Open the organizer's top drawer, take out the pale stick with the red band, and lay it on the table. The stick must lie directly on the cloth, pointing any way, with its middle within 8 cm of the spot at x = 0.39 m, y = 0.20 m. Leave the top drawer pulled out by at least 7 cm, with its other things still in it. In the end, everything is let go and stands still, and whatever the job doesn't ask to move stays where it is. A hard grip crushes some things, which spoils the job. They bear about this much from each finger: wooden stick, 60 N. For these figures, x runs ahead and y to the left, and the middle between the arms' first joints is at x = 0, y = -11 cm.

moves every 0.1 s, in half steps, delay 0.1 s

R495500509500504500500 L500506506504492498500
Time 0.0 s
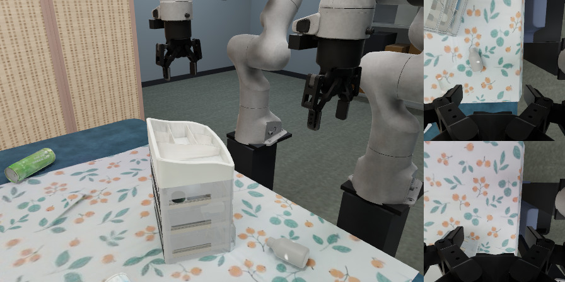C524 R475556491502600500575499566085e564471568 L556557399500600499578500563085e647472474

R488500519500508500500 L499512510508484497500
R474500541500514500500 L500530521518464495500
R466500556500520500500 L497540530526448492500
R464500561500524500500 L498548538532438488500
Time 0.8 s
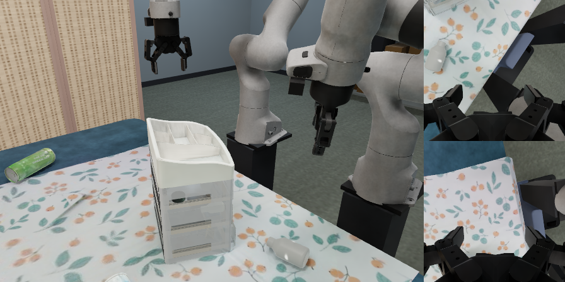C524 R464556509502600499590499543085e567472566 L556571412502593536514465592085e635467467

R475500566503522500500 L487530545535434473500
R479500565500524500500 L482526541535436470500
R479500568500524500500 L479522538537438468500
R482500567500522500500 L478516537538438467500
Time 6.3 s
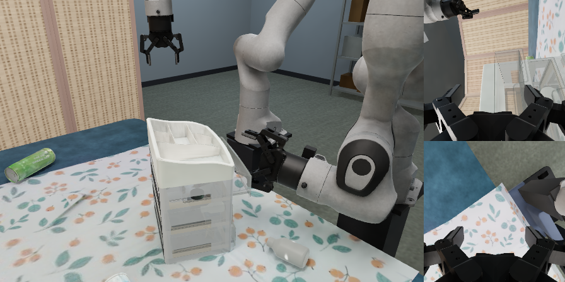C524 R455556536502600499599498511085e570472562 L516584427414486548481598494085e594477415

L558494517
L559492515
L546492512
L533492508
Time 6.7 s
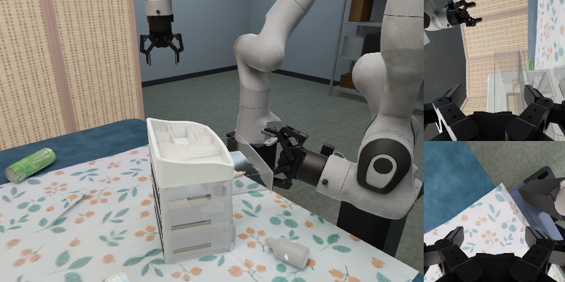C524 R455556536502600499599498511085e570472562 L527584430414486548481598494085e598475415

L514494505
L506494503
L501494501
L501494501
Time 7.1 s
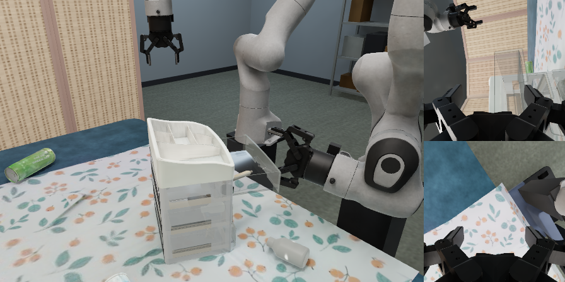C524 R455556536502600499599498511085e570472562 L530584431414486548481598494085e599475415

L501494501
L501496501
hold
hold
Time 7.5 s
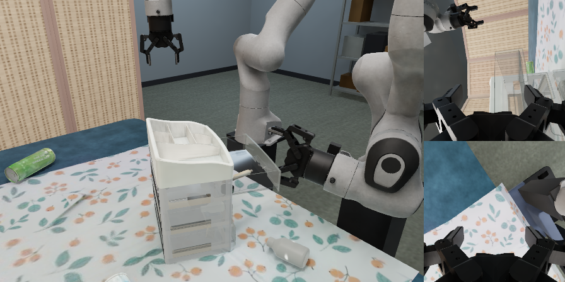C524 R455556536502600499599498511085e570472562 L530583431414485548480598494085e599475415

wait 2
L499506501
L499514504
L507514519
L514512532
L530508527481496509500
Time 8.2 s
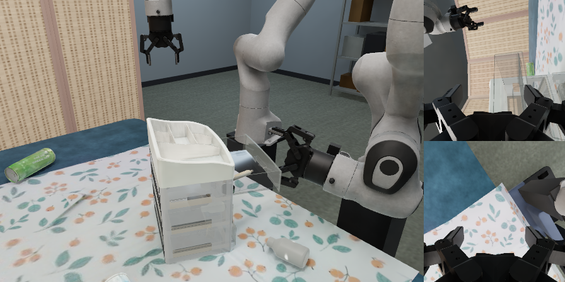C524 R455556536502600499599498511085e570472562 L531584434414485549480598495085e598476414

L538506515460492520500
L540504501450492525500
L537504501448494528500
L528502499443494530500
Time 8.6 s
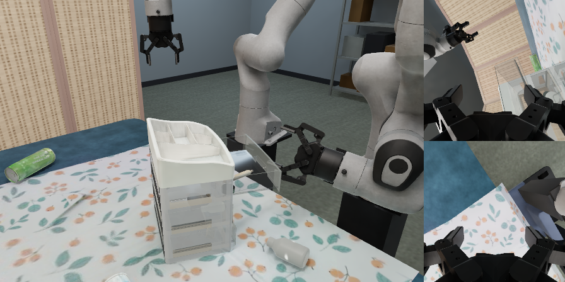C524 R455556536502600499599498511085e570472562 L539584437414485549463584461085e601475414

L524502497442494531500
L518496495438496533500
L514496494437498534500
L508494491435500536500
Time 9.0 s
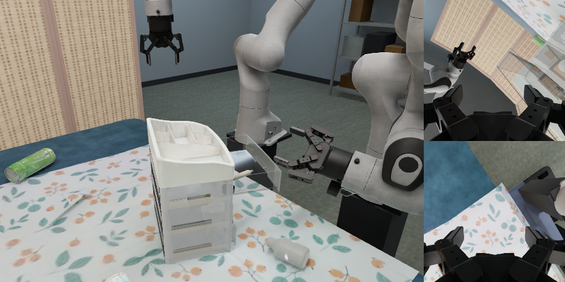C524 R455556536502600499599498511085e570472562 L543583437416486553448551431085e604474415

L507494490434500537500
L505492488433502539500
L505490488433504542500
L504490487436506542500
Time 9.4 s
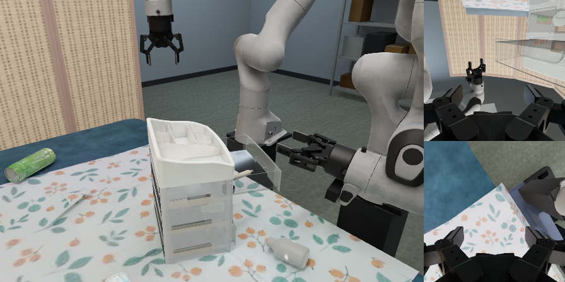C524 R455556536502600499599498511085e570472562 L544580435421489560441493420085e606471420

L504492487436508542500
L504490487434512543500
L502490489436514542500
L501490487437518543491
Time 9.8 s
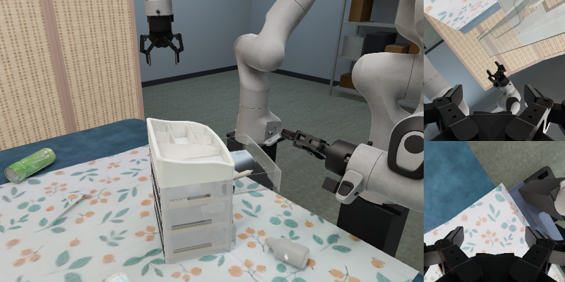C524 R455556536502600499599498511085e570472562 L545577432428495569448438442085e609468425

L499492489437520543491
L498492487438524541488
L498492487440524540494
L498492487438528541491
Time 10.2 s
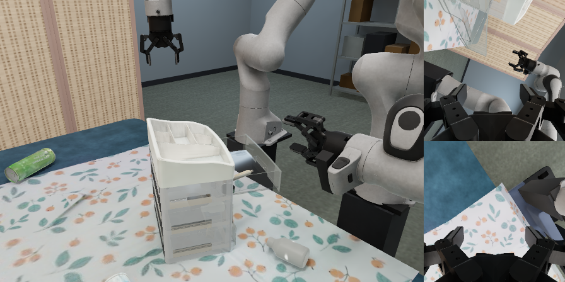C524 R455556536502600499599498511085e570472562 L545574430440508580470406487072e612466433

L496494486440530540494
L492494488441534538491
L491496486441534538495
L489498485442538537492
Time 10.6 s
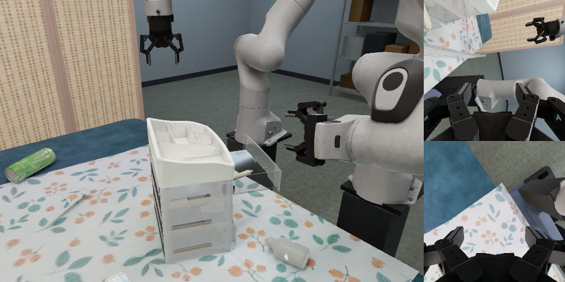C524 R455556536502600499599498511085e570472562 L544571428455529584504406535061e615464442

L489498485444540538495
L485500484445544537492
L486502482447546535500
L484502482449550532493
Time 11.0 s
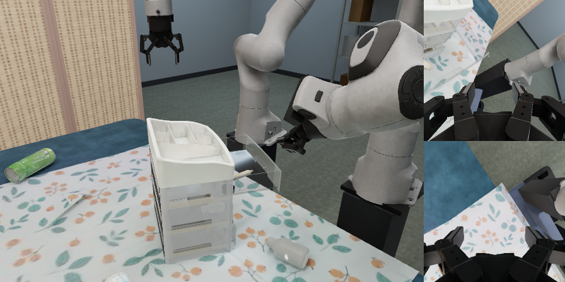C524 R455556536502600499599498511085e570472562 L542570425470553579545435561051e619464450

L481502483452552532495
L478506483453556531493
L478506483455558529495
L475506483457560526493
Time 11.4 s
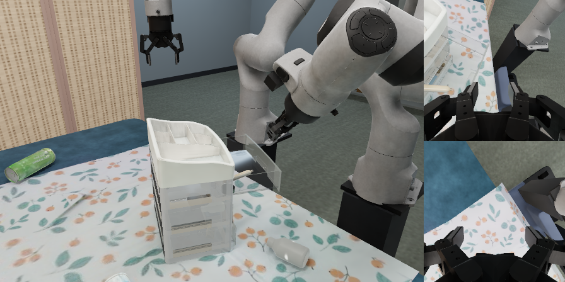C524 R455556536502600499599498511085e570472562 L538570422485574566582472550042e621464455

L472508483460560526500
L472510483462562525493
L472508483460564523500
L469506483461566519500
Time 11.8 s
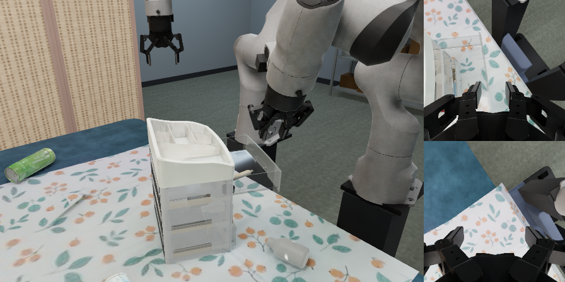C524 R455556536502600499599498511085e570472562 L533571419496589545600500509034e621464457

L468506485463568518500
L469508483465570515500
L471506482465568515500
L474504484469562510500
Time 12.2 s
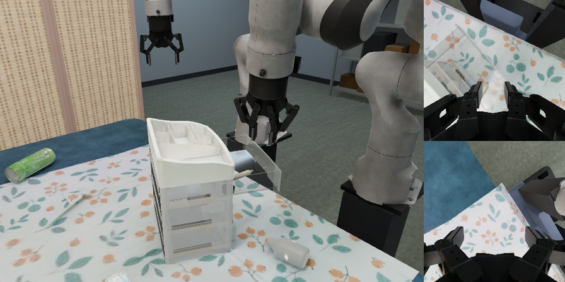C524 R455556536502600499599498511085e570472562 L527572416502598520589507455032e622464459

L477504487471556509500
L482504490481538507500
L488504495488522505500
L494502495496510502500
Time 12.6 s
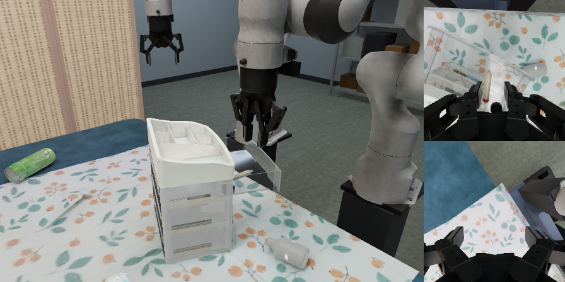C524 R455556536502600499599498511085e570472562 L524572414501600501566500425032e623464460

L493500499
L494502500
L494502500
L494502500
L494502500
L494502500
L496500502
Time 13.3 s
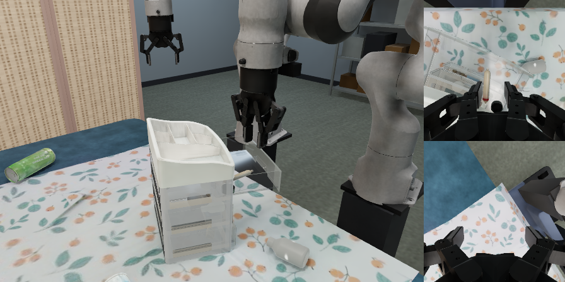C524 R455556536502600499599498511085e570472562 L523573414500600500566500425032e623464460

L497500500
hold
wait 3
L497508503495502506500
L495516506489506512500
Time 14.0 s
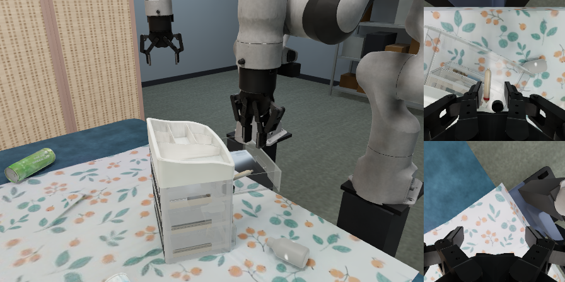C524 R455556536502600499599498511085e570472562 L522573413499600499565500424032e624464461

L495540512481510521500
L491554513477512528500
L490566505485506519500
L493566496496500504500
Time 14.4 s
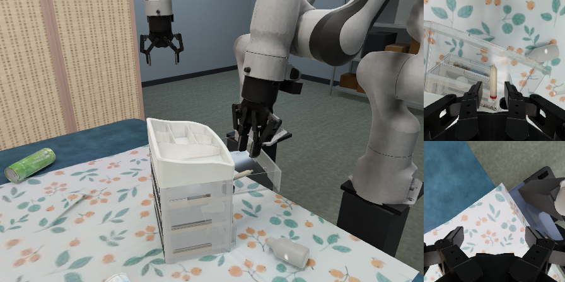C524 R455556536502600499599498511085e570472562 L520583416483598488560501420032e624464462

L487544488
L488530492
L497518497
L499518499
